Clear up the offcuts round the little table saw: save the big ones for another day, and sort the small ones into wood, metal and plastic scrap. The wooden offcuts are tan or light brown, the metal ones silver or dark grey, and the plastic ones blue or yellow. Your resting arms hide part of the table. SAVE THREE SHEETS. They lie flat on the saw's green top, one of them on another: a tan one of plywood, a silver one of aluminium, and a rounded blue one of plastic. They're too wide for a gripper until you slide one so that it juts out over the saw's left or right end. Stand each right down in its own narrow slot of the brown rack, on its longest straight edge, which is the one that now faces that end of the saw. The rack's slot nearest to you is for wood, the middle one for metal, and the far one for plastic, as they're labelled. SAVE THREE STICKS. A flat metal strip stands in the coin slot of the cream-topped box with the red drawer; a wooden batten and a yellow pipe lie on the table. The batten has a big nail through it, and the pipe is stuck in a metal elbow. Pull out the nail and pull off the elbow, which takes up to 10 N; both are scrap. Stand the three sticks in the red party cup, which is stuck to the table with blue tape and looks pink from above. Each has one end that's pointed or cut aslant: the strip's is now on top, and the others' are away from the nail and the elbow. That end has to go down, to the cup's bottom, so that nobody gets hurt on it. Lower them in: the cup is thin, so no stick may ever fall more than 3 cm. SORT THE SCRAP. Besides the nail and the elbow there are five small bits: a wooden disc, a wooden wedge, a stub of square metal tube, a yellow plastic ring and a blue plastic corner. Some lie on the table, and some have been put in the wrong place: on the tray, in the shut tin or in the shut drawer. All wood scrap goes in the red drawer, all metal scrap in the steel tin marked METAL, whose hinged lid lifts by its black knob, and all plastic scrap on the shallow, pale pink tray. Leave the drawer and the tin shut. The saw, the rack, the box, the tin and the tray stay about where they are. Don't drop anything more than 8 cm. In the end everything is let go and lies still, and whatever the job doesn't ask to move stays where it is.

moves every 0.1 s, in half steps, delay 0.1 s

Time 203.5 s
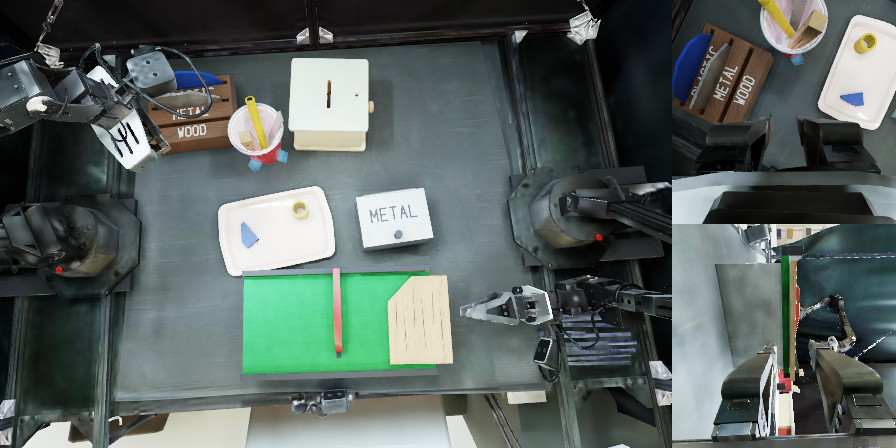C579 R553691250401500483500400498031 L428662317524596517445499584022

R485496495498500500500 L511500494505510493518
R469494492496500499500 L521502488513522486518
R453492492 L538500475526544475510
R445492489 L550496463533556466500
R451492488 L560494455538562463500
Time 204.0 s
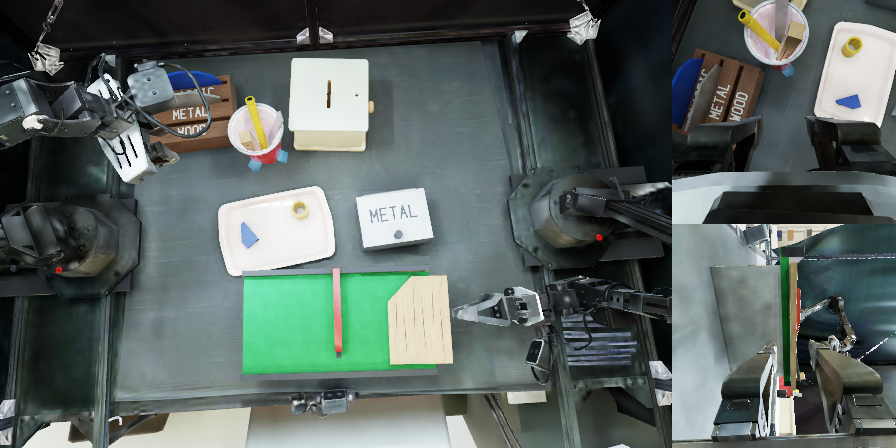C579 R547691249402501482499400498031 L434663314540589521465494593040

R458494487 L563496451540564463500
R473494491496502501469 L563494449542562464500
R487494493498502502469 L564496448542560464500
R493494495498500502484 L568498444544560464500
R495496495498500500495 L573500441546560466500
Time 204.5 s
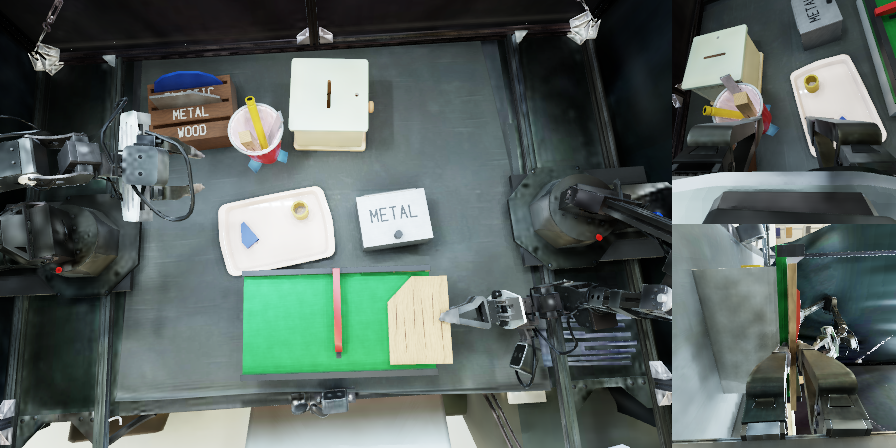C579 R542691248401500483500400500006 L448663302572567518509466594040

R497496495498500500495 L576500438549558467500
R497498495500500500495 L578498436550554465500
R496498497 L581496433552552464500
R496498497 L581496431555550462500
R496476499 L584494427559544461500
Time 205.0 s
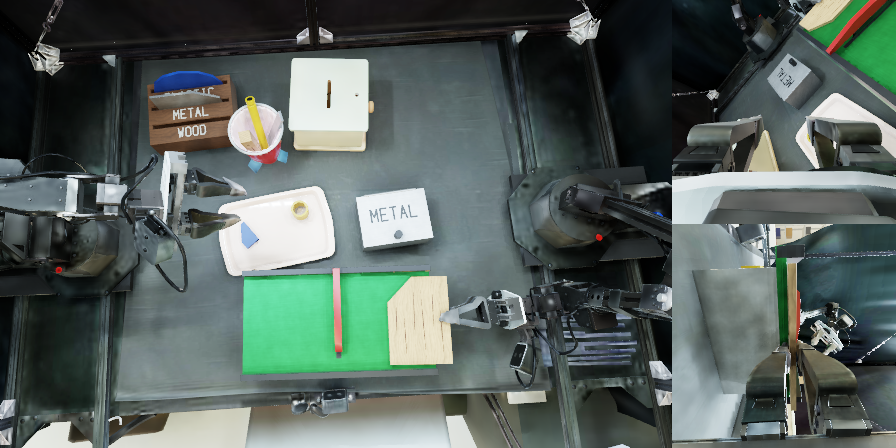C579 R542691248401500483500400500006 L464663290590544505530431566040

R498452502 L587490424559540459500
R478430518495500495495 L589488424556532454500
R457418532489500492495 L588488428557528452500
R429412559487502493495 L585480433553522451500
R414410574488500498495 L577482440546516452500
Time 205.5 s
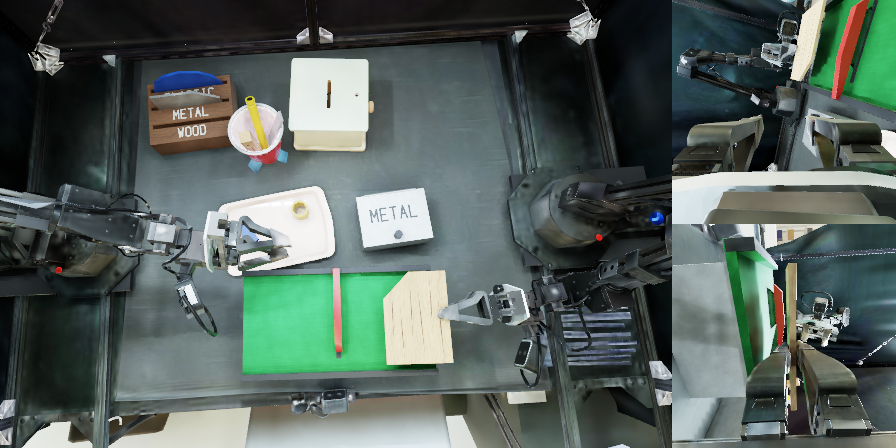C579 R536677252402503482496400504006 L485664271598513488515402512040

R414414572497500504495 L559482461527508467500
R418416561506500509495 L543482480510502482500
R442436537510498510495 L524484495502500492500
R458448524510500510495 L510484502
R476468507507498507495 L506482501499498494500
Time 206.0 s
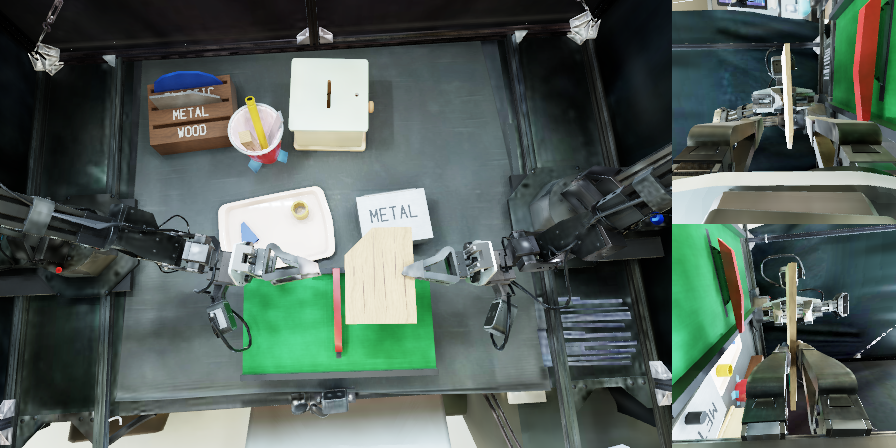C579 R523665266401502484498400503006 L493664265599503484503400499040

R486476499503498507495 L504484503
R490482498 L504484501
R490482498 L502484502
R490482500 L502486502
R490484498 L503486505
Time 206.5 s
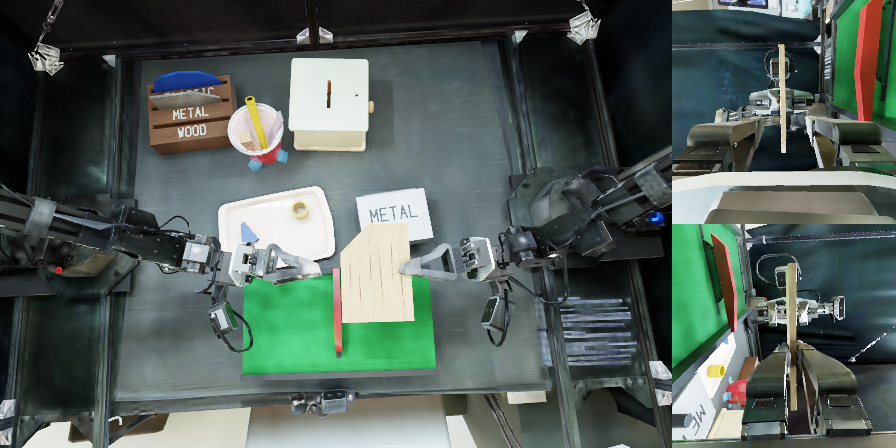C579 R522663266402501482499400500006 L493664265599502484502400499040

R490482500 L504484501
R490482498 L502486502
R490484498 L502484502
R490484500 L501486504
R490484500 L502484502
R490484498 L504484503
R490484498 L504482503
R490482498 L501484504
R490484500 L502484502
R490484498 L518482500497498493500
R490484500 L534482495498496491500
R490482500 L549478491498496491500
R490484500 L557476491498496491500
R490484498 L552480496497498495500
R490482500 L547480499
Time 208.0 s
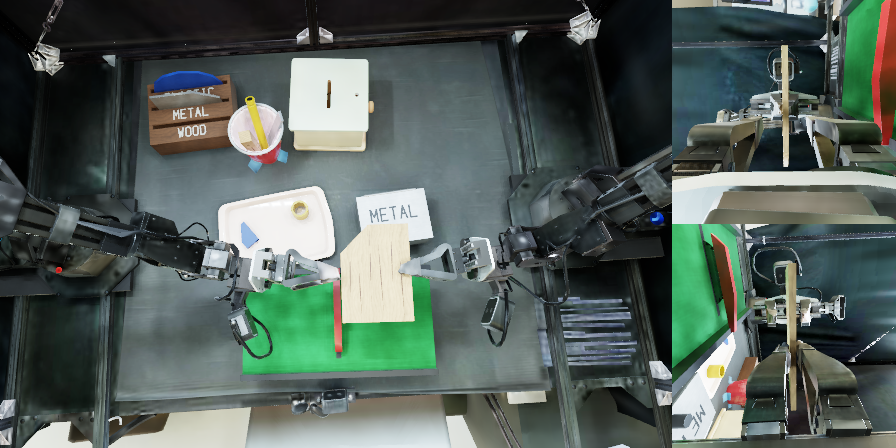C579 R522663266402501482499400500006 L502663263599500486500400499040

R490484500 L528482502499498496460
R490484500 L513480505497498495460
R490484500 L507480507499498496475
R490484500 L504478509499498496495
R490486500 L505478507499498496500
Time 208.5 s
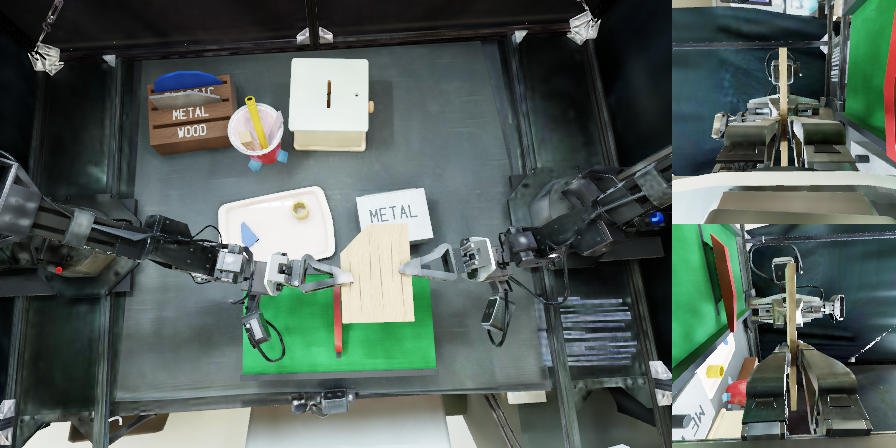C579 R522663266402501482499400500006 L506663262599500485500400499006

R490486500 L505480507497498495500
R492484500497502504526 L504480509497496495496
R492486500497502504526 L504478509497496493496
R493490503500502502518 L504478509499498494496
R496496501 L502480509
R497496504 L503476507499498494496
L502480511
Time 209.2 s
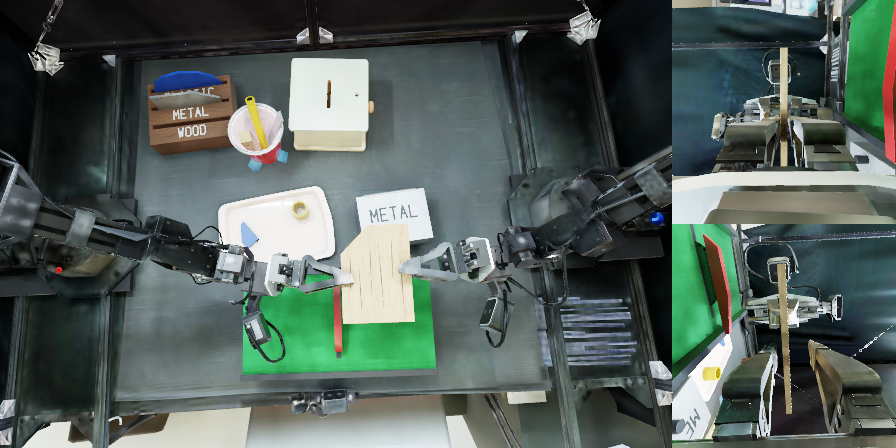C579 R521661266402500482500400501030 L506663262599500485500400499006

L504478509497496495496
R525498505 L489474512497498495496
R553498509 L477470514497498493496
R566504507 L469426522495496487496
R562508506 L469384531489494482496
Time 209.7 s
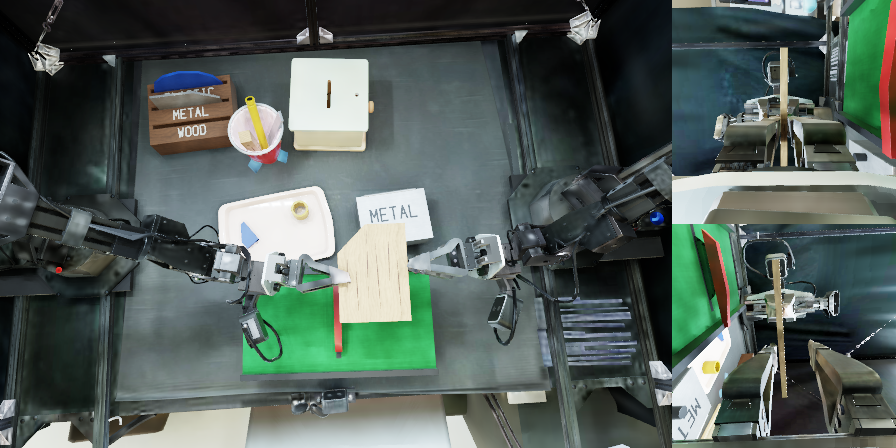C579 R526660267401499484501400501030 L504662262599500485500400499006

R519506526493506496530 L455380552481492492496
R481502545485516495530 L438400577476488507495
R446504587473528493517 L416442605470480527496
R426504614463536493500 L399476618465476540496
R417506628461538492500 L389496625460468545496
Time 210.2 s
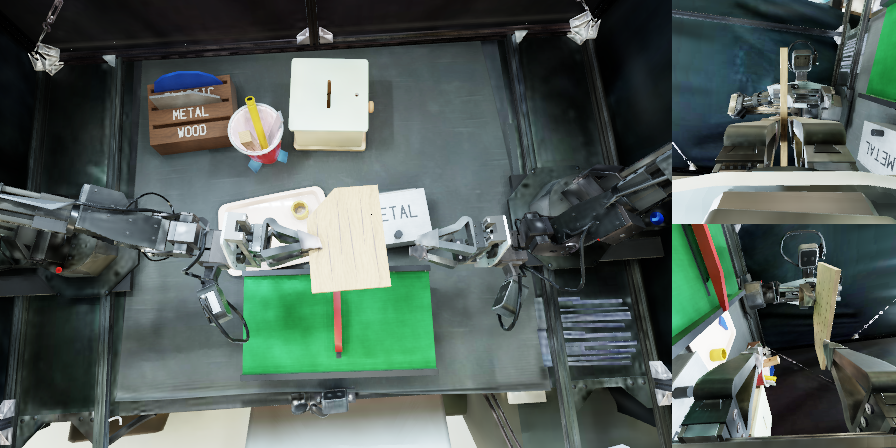C579 R523660280400500498499402518059 L490646277599509494510402518006

R415506628461534492500 L387502626460464545496
R416508626460530494500 L388498620457458542496
R417506626460528498500 L388494622455452540496
R416504624459524500500 L392488621458446538496
R414504623461520500500 L395486618460444539496
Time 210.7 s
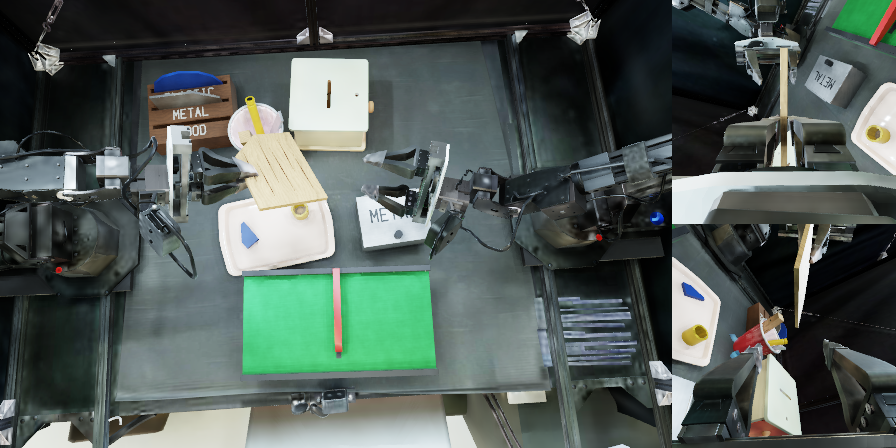C579 R505661309403506522505413549059 L465648303587546517530422555006

R414500623463518503500 L401492609460442539496
R416500624464516505500 L406494603458440538496
R416496624464514507500 L411494596458440538496
R416496626466512505500 L416494593458440538496
R416494626468512508500 L420494586458440536496
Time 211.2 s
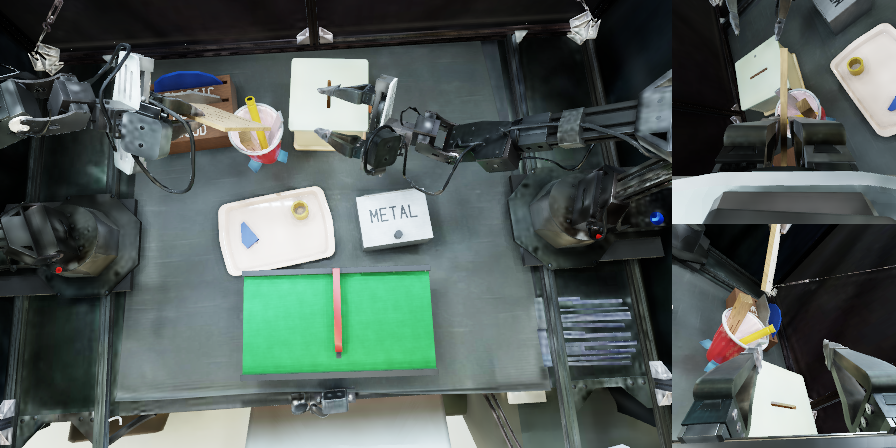C579 R486661337406511532516432572059 L444649325555578529518454587006

R417492628470510508500 L420492582458440534496
R418490624471510511500 L429514571458446536496
R419490627474510509500 L434532564456452538496
R427488610480508510500 L452568545458466538496
R436486595484506509500 L467592532458476536496
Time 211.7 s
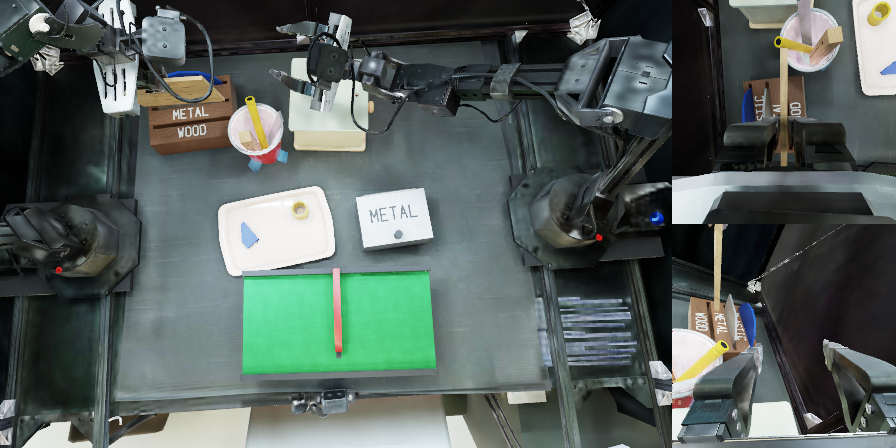C579 R468662364408513536526452584059 L429657339517598514491488599006

R454484566490504508500 L483572525473486525496
R471484545495502505500 L489542524485492513496
R485484524 L493514523497494504496
R495486513 L493502523
R497484504 L496494520
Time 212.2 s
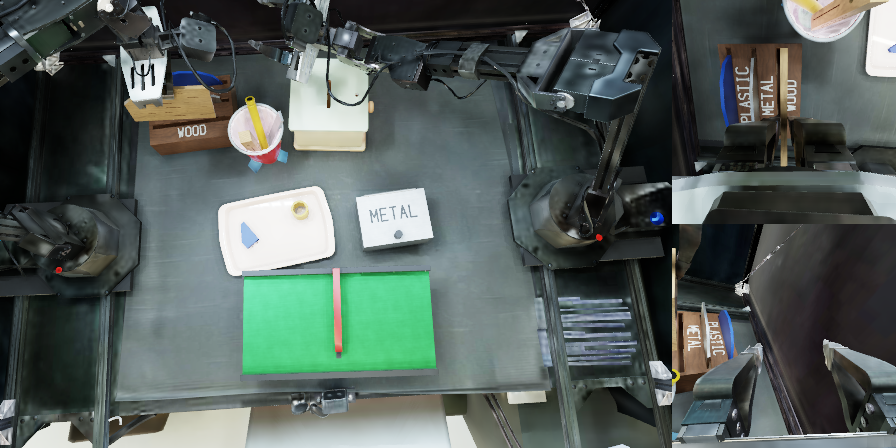C579 R462662373408513537528457586059 L427669342503600500486500599006

R498482502 L497490514
R499482504 L500488510
R500484502 L500488510
R499480504 L498488510
R499484504 L498488510
R498482502 L498486510
R499482504 L498486508
R500484502 L498488508
R502484502 L498486510
R502484502 L498486508
R500482502 L498488508
R500486502 L498488510
R499482504 L498486508
R500482502 L498488510
R501482504 L498488508
R500484502 L498486510
R501484504 L498488508
R500484502 L498488508
R500484502 L498486510
R500484502 L498488508
R500484502 L499496506503500495496
R502484502 L499502506504502493496
R500486500 L499510506502502492496
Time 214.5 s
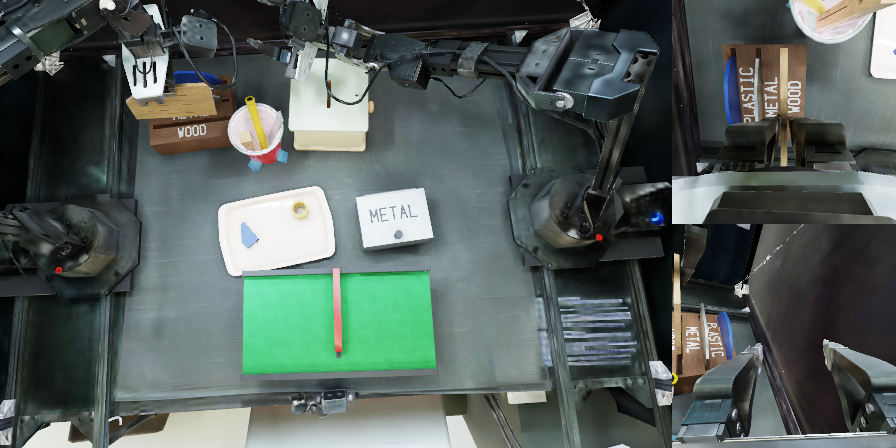C579 R462661373408513537529457586059 L427670343504600501486500599006

R500490500 L498512508504500493496
R502490502 L499520506501500494496
R502488502 L497526504
R502492502 L498530502
R502492500 L500532502
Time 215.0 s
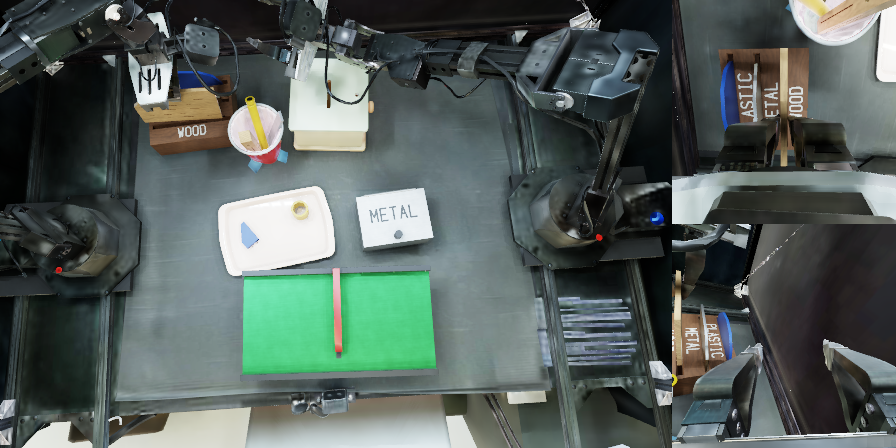C579 R462661373408513537529457586059 L428676344507600501487500599006

R502492500 L504528503501498494496
R502492500 L507524505502498490496
R502492500 L505514505502498492496
R500490498 L497510504502498490496
R502490500 L489510502502500488496
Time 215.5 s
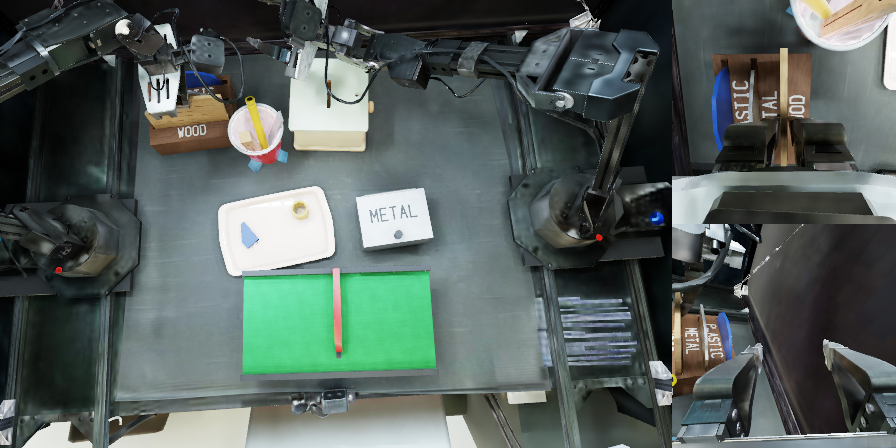C579 R462661374408513537529458586059 L429682344511599502487500599006

R502492500 L487506502503498484496
R502492500 L487502502505498487496
R502492500 L487502502505498487495
R502492500 L489500502504498489496
R502494500 L491494502504498493496
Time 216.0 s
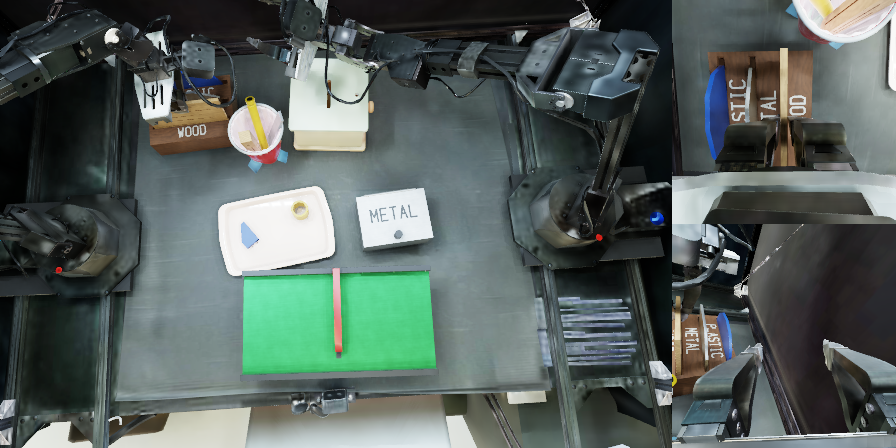C579 R462661374408513537529458586059 L427685344517598503487500599006

R502490500 L495490503
R500492498 L498490502
R500492498 L497490504
R502492500 L497488504
R500492498 L497488504
R502496500 L498490502
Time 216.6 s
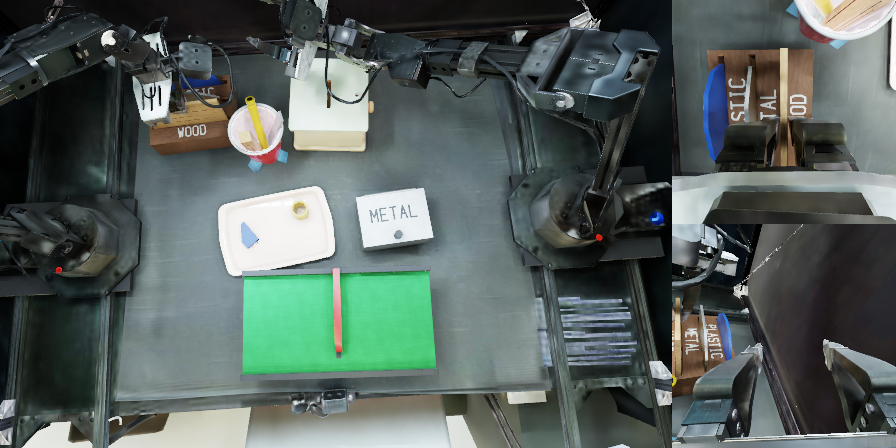C579 R462661374408513537529457586059 L427686344518598503487499599006

R500496500 L497488504
R502496500 L495490503
R502496500 L498490502
R502496500 L497488504
R500496500 L497488504
L497488504
R502496500 L497488504
L497490504
L498500502
L500508502
L500512502500500498496
L500512502
L500508502
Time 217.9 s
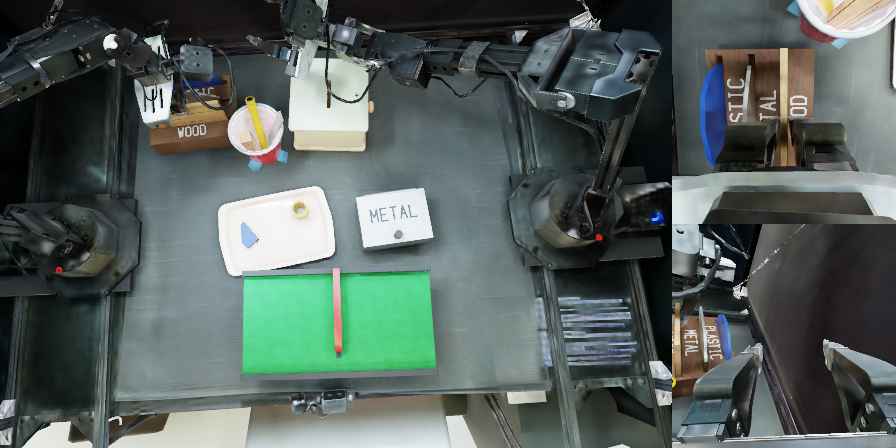C579 R462660374408512537529457586059 L427688344519598503487499599006

L500508502
L500508502
L498512500
L498510500
L500504500500500498517
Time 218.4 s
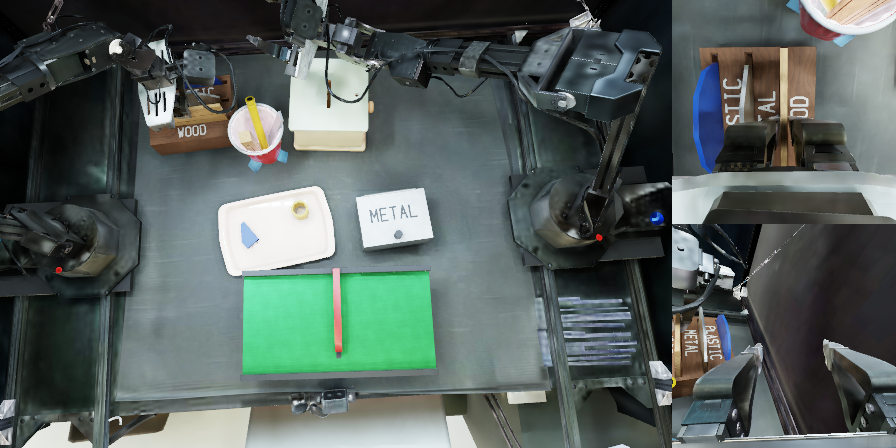C579 R462660374408512537529457586059 L427690344519598503487499599006

L498502502500500498517
L498498502500500498513
L498498500
hold
L498498502
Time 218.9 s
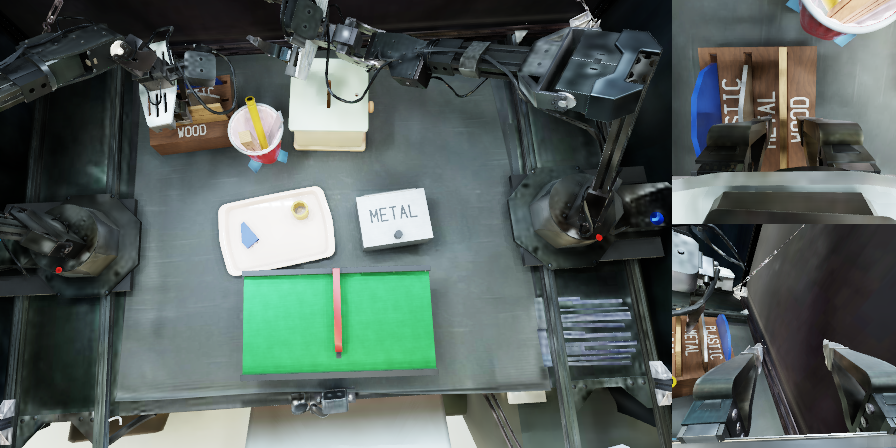C579 R462660374408512537529457586059 L427691344519598503487499599022

L498496500
L498496500
L498496502
L498496502
L498496502
L498496502
L500496502
L498496502
L498496502
L498496500
L498496502
L498496502
L498494502
L498496502
L498496502
R521518476492502490500 L495468505503500496500
R543536449484502478500 L493442507503498495500
R579522424477506471500 L492412498505494495500
R604506407472508468500 L493398486505490495500
R620494402472510468500 L502408449505478495500
R625494405472510468500 L510420418505466493500
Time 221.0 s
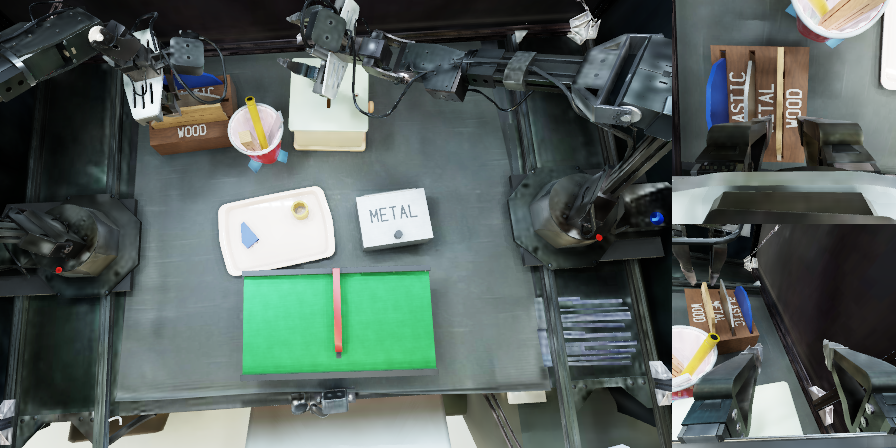C579 R478662362414533539528465590059 L425680341519598504481500598022

R625500405473508470500 L518428400506462489500
R623502404473506472500 L517434395504464489500
R625504407473504474500 L514444411505470487500
R623504406472504476500 L509452422503478486500
R623504406474502478500 L504468448502484490500
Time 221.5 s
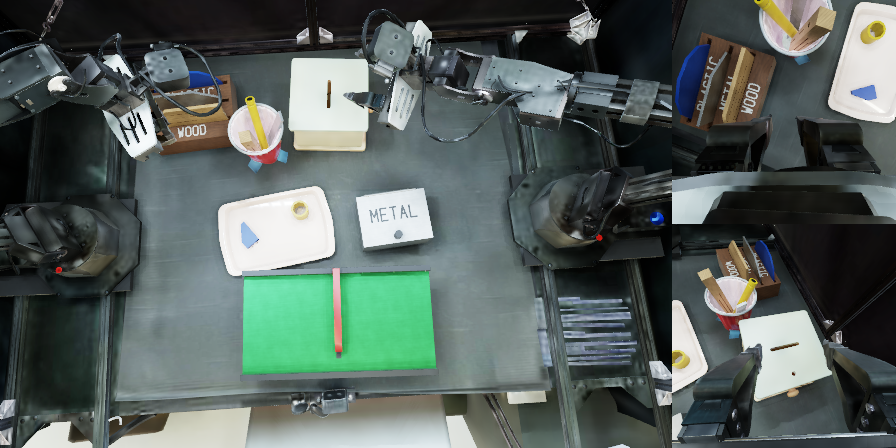C579 R510657341426557535529480594059 L430664320524596514452499588022

R623502404474500478500 L503476466502490492500
R621504404473498480500 L499488484501494496500
R621506406475496483500 L497496493
R607508415478494485500
R595508425480492488500 L498496502
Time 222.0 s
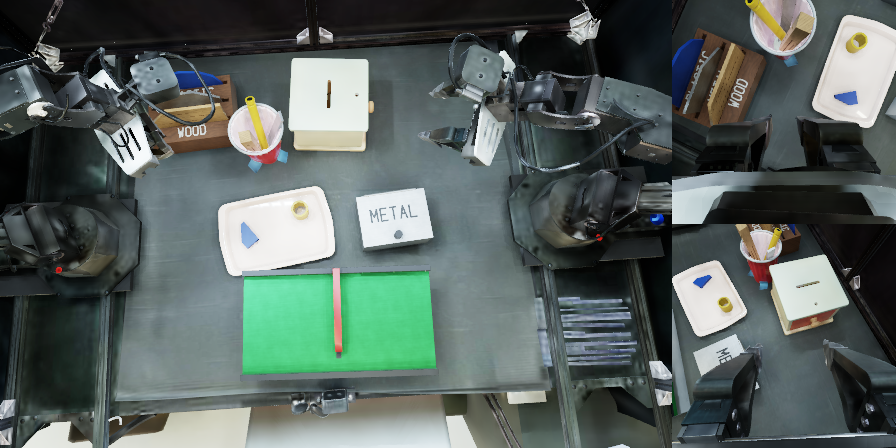C579 R537652321431568525529495596059 L430662315526595516448500586022

R564514446484494489500
R540516463490494490500
R516518479494494489500
R502520490496496491500 L498496502
R495520495498496491500
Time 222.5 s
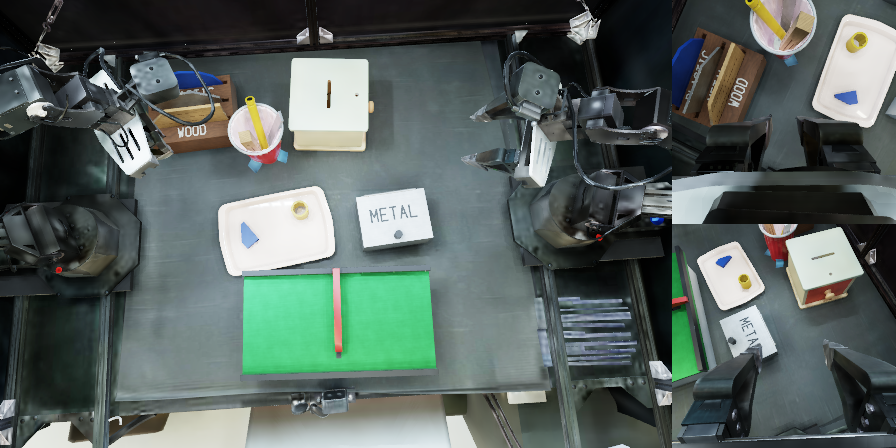C579 R548651313431570519527501596059 L430662315526595516448500586022

R492520498500498492500
R492520498500498492500
R492520498500496492500
R492516498498496491500
R492518500500498492500
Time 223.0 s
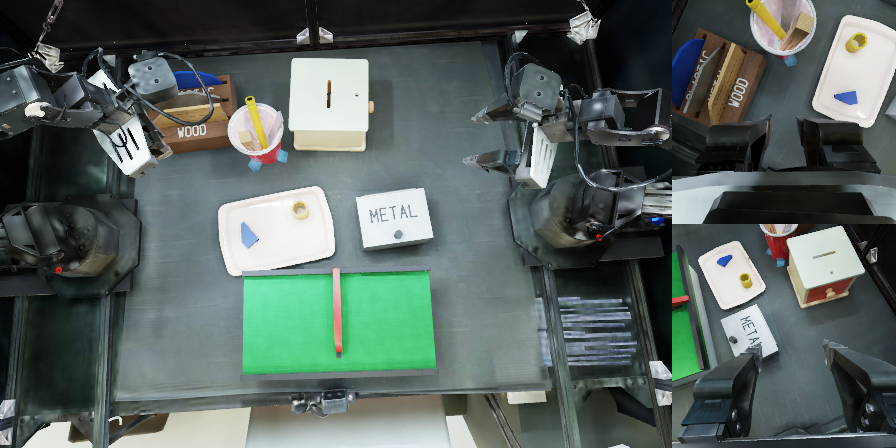C579 R548651313431570518526501596059 L430662315526595516448500586022

R491518502500498492500
R492518500500498492500
R492520500500498492500
R492518500500498492500
R490518498498496491500
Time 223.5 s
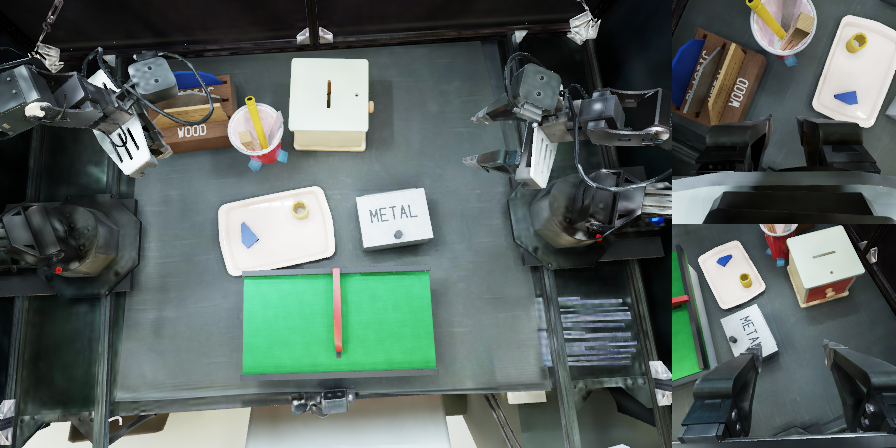C579 R548652313431570518527501596059 L430662315526595516448500586022

R490518498498496491500
R492520500500498492500
R491518502500498492500
R492518500500498492500
R492518500500498492500
